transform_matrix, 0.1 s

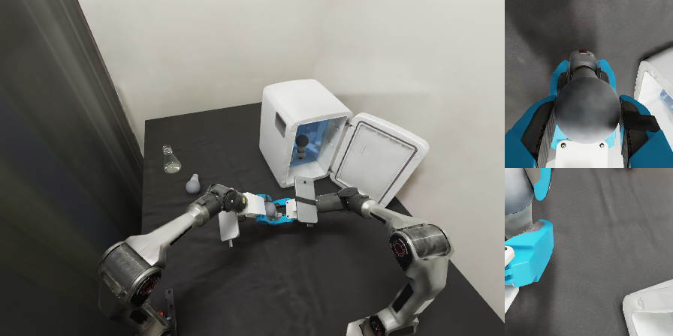R 371 -15 75, 23 78 -57, 94 -2 35, 35. L 352 -10 139, 39 -44 -81, 92 10 38, 57. Camera -130 76 869, 68 -3 -73, -2 -100 3
right matrix: -0.266 0.936 0.233 0.371 0.619 -0.019 0.785 -0.015 0.739 0.352 -0.574 0.075; gripper: 0.035
left matrix: 0.083 0.918 0.389 0.352 0.894 0.103 -0.435 -0.010 -0.440 0.384 -0.812 0.139; gripper: 0.057

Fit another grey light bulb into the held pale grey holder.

right matrix: -0.265 0.936 0.233 0.371 0.620 -0.019 0.785 -0.015 0.739 0.352 -0.575 0.075; gripper: 0.000
left matrix: 0.326 0.877 0.353 0.351 0.886 -0.153 -0.438 -0.011 -0.330 0.456 -0.827 0.137; gripper: 0.047
